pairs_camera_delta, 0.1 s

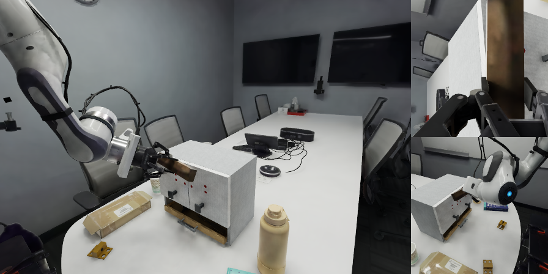R -119 106 740, 90 30 32, -31 95 -2, 43. Camera 664, -3 -95 -30

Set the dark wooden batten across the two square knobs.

position x=-9 y=+39 z=+4 rotation rx=+8.5 ry=-2.4 rz=-11.6 grip=-41
